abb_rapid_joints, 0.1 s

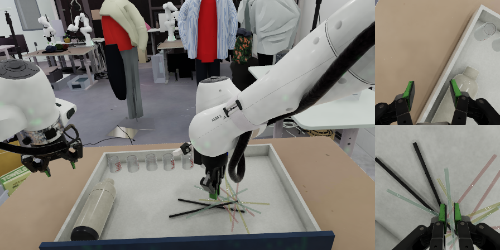R joints 12 12 23 -121 -6 132 -20, 472 -90 45, 0 1 -100, 87 -50 -1, 11. L joints -50 -29 34 -147 47 131 -76, 469 341 158, 37 20 -91, 49 -87 0, 55. Camera -97 -48 556, 89 4 -45, 1 -100 -7
T_ROB_R: MoveAbsJ [12.4,12.1,22.8,-121.0,-5.5,132.3,-20.3], vmax, fine, tool0;
T_ROB_R: g_MoveTo 10.8;
T_ROB_L: MoveAbsJ [-50.0,-28.7,34.5,-146.9,46.9,131.1,-75.6], vmax, fine, tool0;
T_ROB_L: g_MoveTo 54.6;

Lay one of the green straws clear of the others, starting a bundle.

T_ROB_R: MoveAbsJ [12.4,12.0,22.8,-121.1,-5.6,132.4,-20.2], vmax, fine, tool0;
T_ROB_R: g_MoveTo 0.0;
